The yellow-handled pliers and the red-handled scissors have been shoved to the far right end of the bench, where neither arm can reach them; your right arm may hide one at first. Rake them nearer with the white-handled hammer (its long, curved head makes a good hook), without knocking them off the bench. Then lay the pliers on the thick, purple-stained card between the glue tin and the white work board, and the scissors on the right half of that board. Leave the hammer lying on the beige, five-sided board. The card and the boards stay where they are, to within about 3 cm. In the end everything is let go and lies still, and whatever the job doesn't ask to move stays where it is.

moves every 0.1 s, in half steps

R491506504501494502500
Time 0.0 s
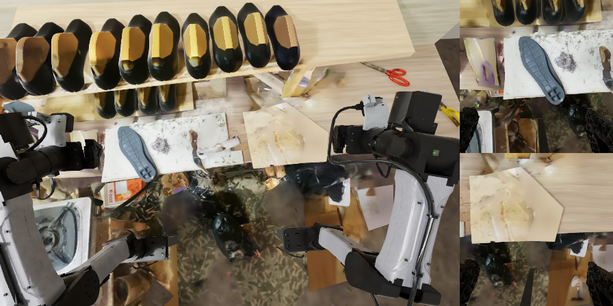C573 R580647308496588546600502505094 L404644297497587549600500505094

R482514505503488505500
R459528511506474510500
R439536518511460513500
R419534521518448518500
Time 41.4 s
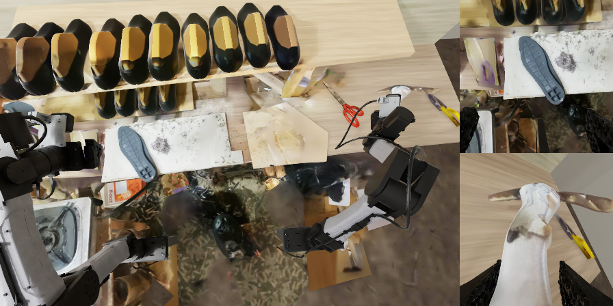C573 R654697353562540568573439469048 L404644297497587549600500506094

R506440508513500489490
R506440508513500489490
R506440508513500489490
R506440508513500489490
R506440508513500489490
R506442508513500489490
R507450506513500491490
R507466506510500494490
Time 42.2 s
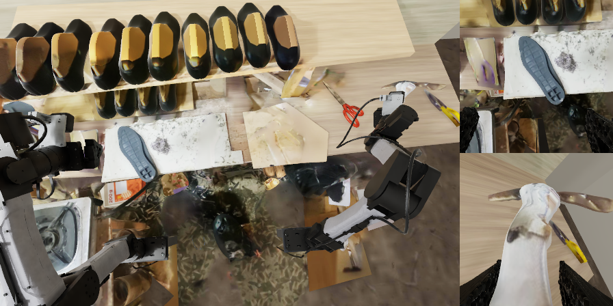C573 R655692353563535569571438467048 L404644297497587549600500506094

R505480504507500496490
R503488503
R503490503
R503490503
R503490503
R503490503
R503490503
R503492503
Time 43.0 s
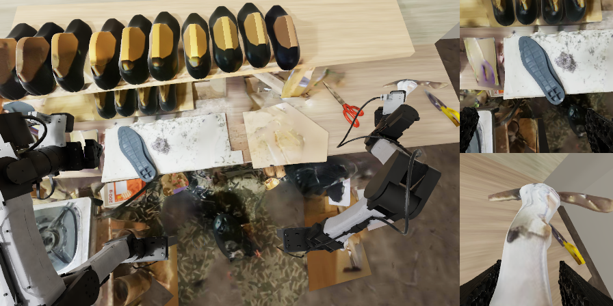C573 R655691353563534570571438466048 L404644297497587549600500506094

R504492501
R504496501
hold
hold
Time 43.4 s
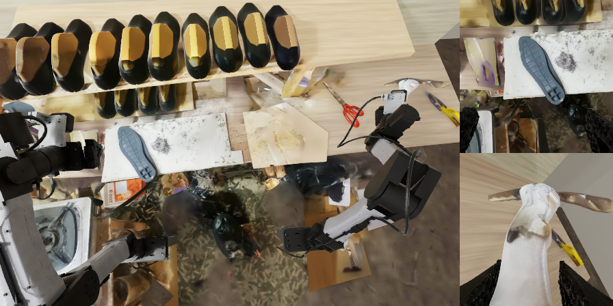C573 R655690354563533570570438465048 L404644297497587549600500506094

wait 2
R518502503500504500490
R534504505501506498490
R562508509499512498490
R580526510496516499490
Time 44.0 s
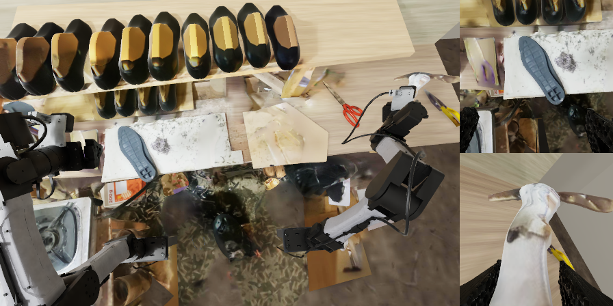C573 R661682355566526570567437460048 L404644297497587549600500506094

R587554510491516502490
R585584507486518506490
R586600504481520509490
R584598505481520509490
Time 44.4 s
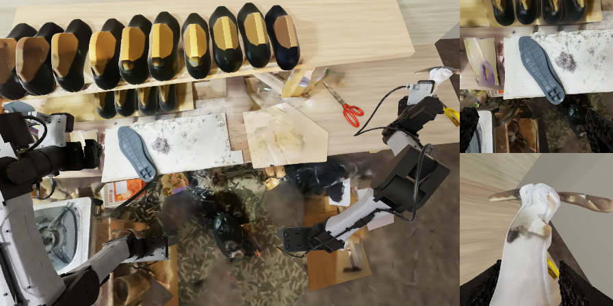C573 R675681358572521566562437453048 L404644297497587549600500506094

R587590502483522508490
R591588501483522508490
R590590498483522510490
R590598496482522512490
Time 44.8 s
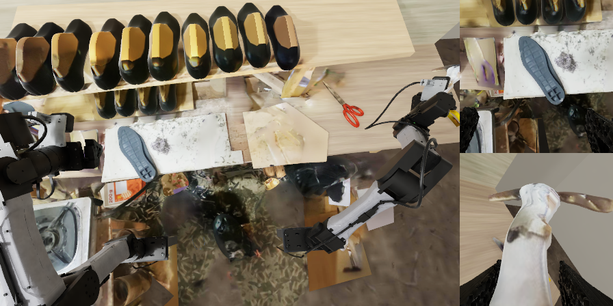C573 R689680361577518561556436448048 L404644297497587549600500506094

R588606496482522514490
R576612495483520516490
R576620495484516518490
R578624495486516521490
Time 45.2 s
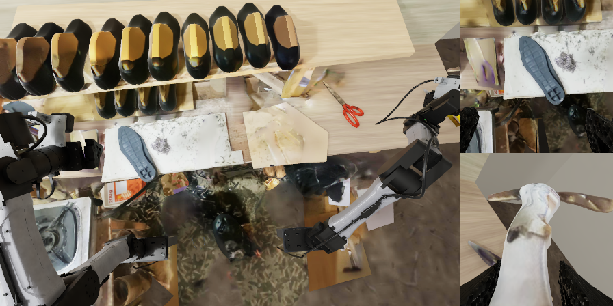C573 R703682362581516556551436443048 L404644297497587549600500506094

R566622496486512521490
R562630493490512528490
R557638495495510534490
R542654499500508546490
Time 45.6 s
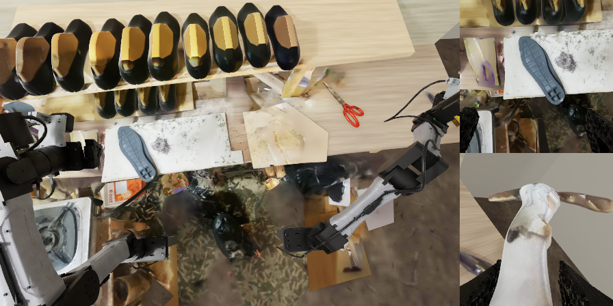C573 R714686362584517552550439439048 L404644297497587549600500506094

R519650497496504543490
R502666494497502553490
R492650500496500545490
R488654505502498551490
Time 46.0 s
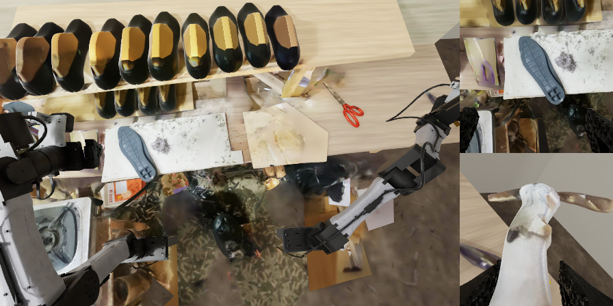C573 R717694361582526551557449435048 L404644297497587549600500506094

R487660503507498558490
R487646501502498551490
R487646494506500554490
R484648489508502558490
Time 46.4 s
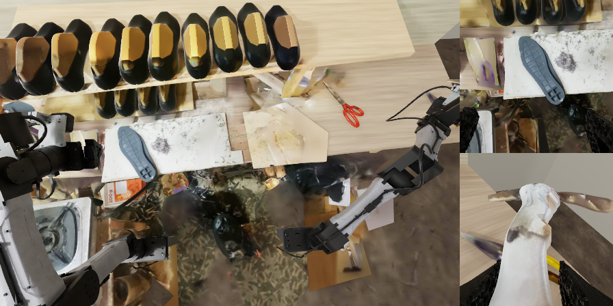C573 R717701362576534555564464432048 L404644297497587549600500506094

R482648489515504565490
R480648488518504568490
R472644488515506566490
R463640490511508565490
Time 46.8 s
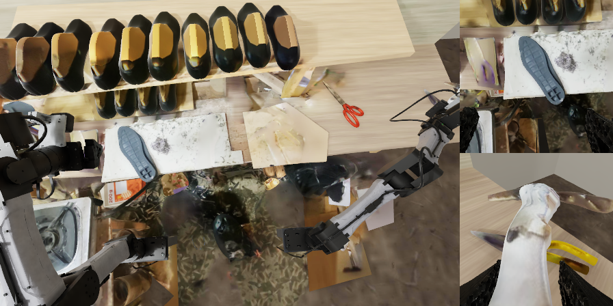C573 R717707361570542558568488427048 L404644297497587549600500506094

R445622489498512558490
R429604488488516549490
R409588485479522544490
R389568479472528542490
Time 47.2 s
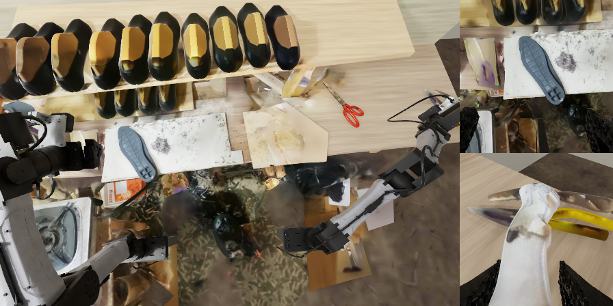C573 R713716358566553553563500422048 L404644297497587549600500506094

R376530484472530534490
R364530480470532533490
R386540476472526527490
R396550464473530522490
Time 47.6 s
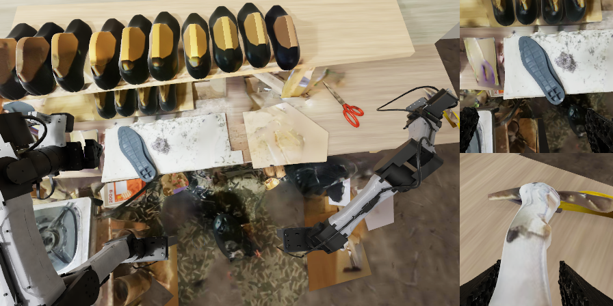C573 R697712362566560546556502417047 L404644297497587549600500506094

R400552451475534516490
R411554442473534513490
R406552444474532511490
R400548449475528508490
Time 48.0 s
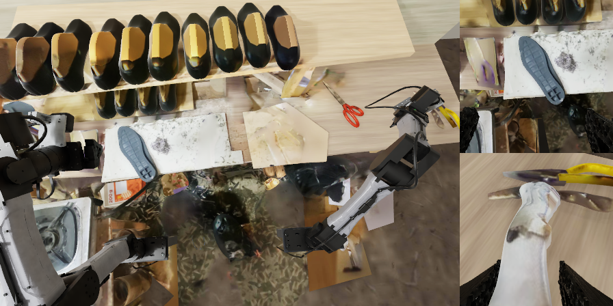C573 R685714360568564537547502412047 L404644297497587549600500506094

R408538449476524506490
R400538449474522505490
R399540446474522503490
R411540442475522501490
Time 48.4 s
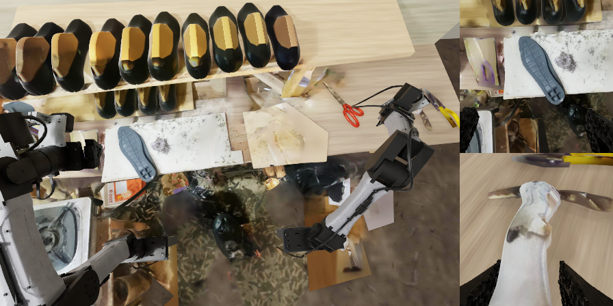C573 R672714360569565533542501409047 L404644297497587549600500506094

R407540439473522501490
R404540435473520501490
R417538433471520500490
R414538430469518498490
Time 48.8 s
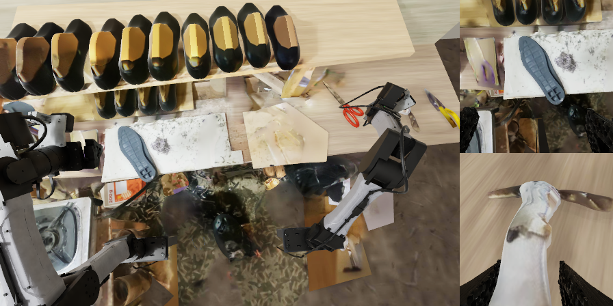C573 R660714360569565532540502408047 L404644297497587549600500506094

R408538428469516498490
R426536423468516497490
R426532423464514494490
R427528421459514491490
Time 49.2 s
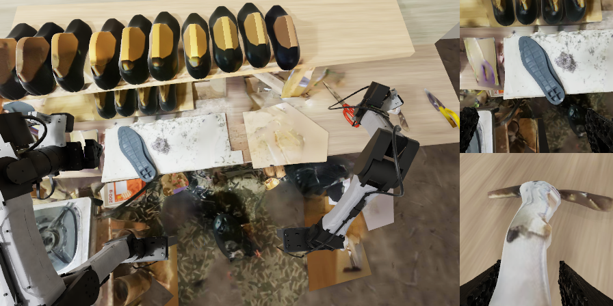C573 R649713360569564532540502408047 L404644297497587549600500506094

R441514415445510480490
R454500414435506473490
R471488411424504468490
R481480405415504463490
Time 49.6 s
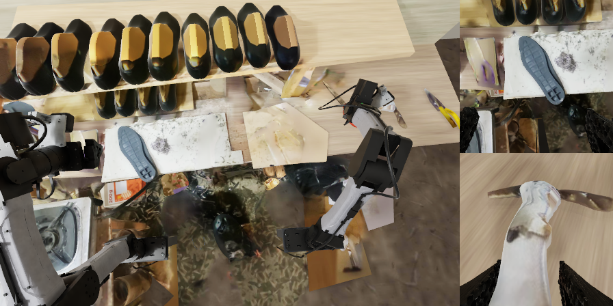C573 R642710359573562528543490410047 L404644297497587549600500506094

R482472401412502459490
R477460404411500456490
R464448400411500454490
R455440394410502452490
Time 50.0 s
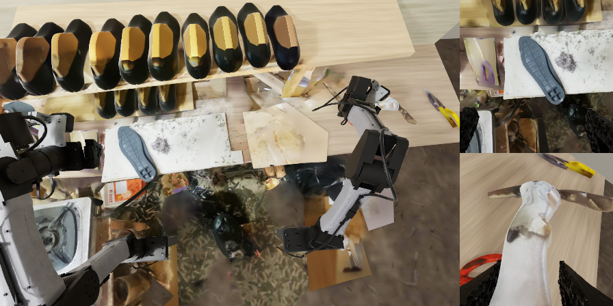C573 R638703356581555521545465418047 L404644297497587549600500506094

R447440385412500450490
R445444377413500448490
R447466371419494454490
R454486375425490458490
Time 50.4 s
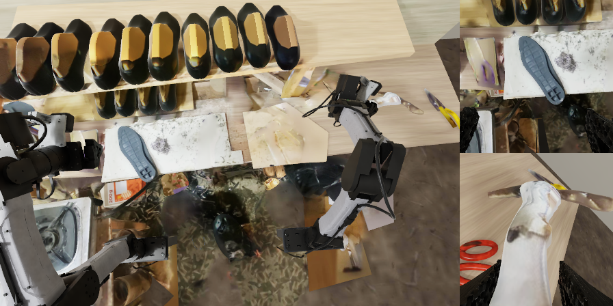C573 R629692351587545521546446429047 L404644297497587549600500506094

R462504392440478469490
R468512416455472477490
R467514434468464483490
R463516454474460489490
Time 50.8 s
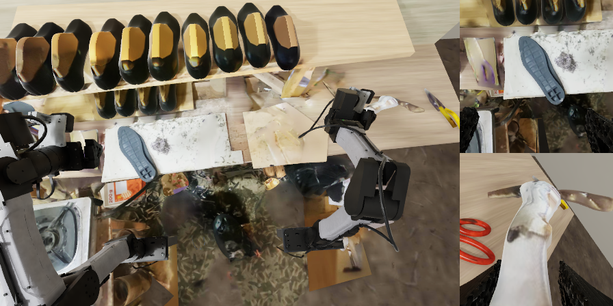C573 R624688343585541534553437443047 L404644297497587549600500506094

R457522461477454492490
R454528464477452493490
R464538467476466495490
R467540470476468495490
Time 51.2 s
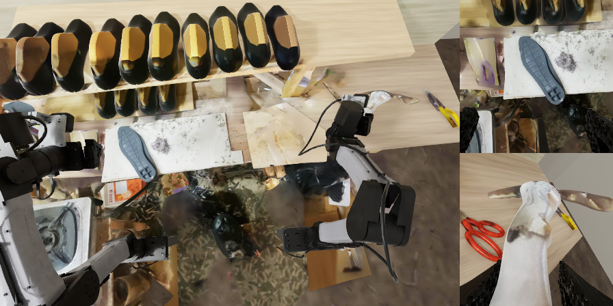C573 R619684342575538554564437455047 L404644297497587549600500506094

R471544471476472495490
R473550463476472497490
R479550465478480498490
R480550467480482498490
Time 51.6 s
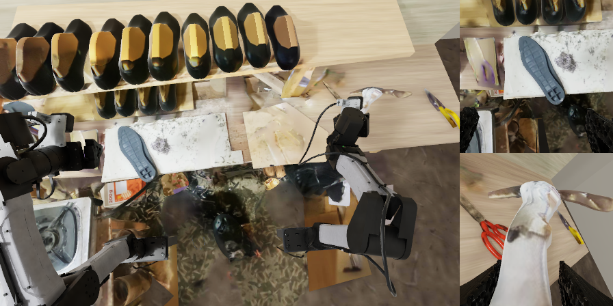C573 R614683341566538565569436466047 L404644297497587549600500506094

R484550468480482498490
R485550465480482498490
R487548465482484499490
R490548470482490499490
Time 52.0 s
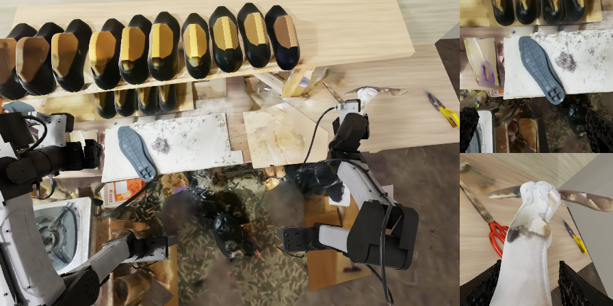C573 R612682340560537571572436473047 L404644297497587549600500506094

R492550475483494501490
R496554476481498501490
R499556473481500501490
R502556471481502501490
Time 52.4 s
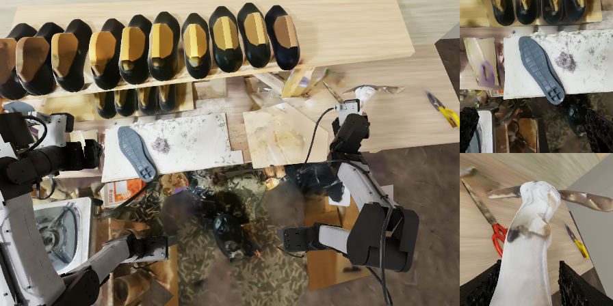C573 R611682340558537573572435476047 L404644297497587549600500506094

R502556471483504501490
R502554471483504501490
R502554471483504501490
R502554471483504501490
R502554471483504501490
R502554471483504501490
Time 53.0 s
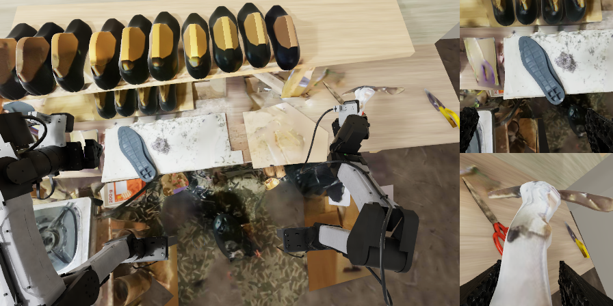C573 R611684339557538572573435477047 L404644297497587549600500506094

R501550473483504501490
R503534482487504501490
R503520488490504499490
R503516490492504500490
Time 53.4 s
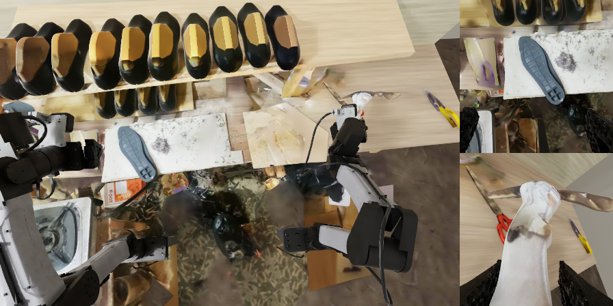C573 R611687338557541571573435479047 L404644297497587549600500506094

R503518490492504500490
R505518491492504500490
R505516491492504500490
R503516490492504500490
R503516490492504500490
R505516491492504500490
R505518491492504500490
R503518490492504500490
R505518491492504500490
R523516494492506500490
R541516495494508498490
R566516500494512498490
R581514508497512497490
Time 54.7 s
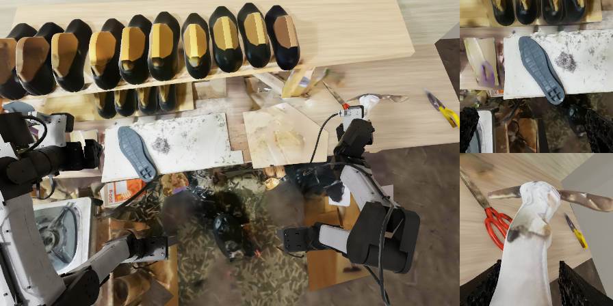C573 R618687335561541568571434475047 L404644297497587549600500506094

R588514521499510498490
R558508529
R558498537502502499490
R563490541507500498490
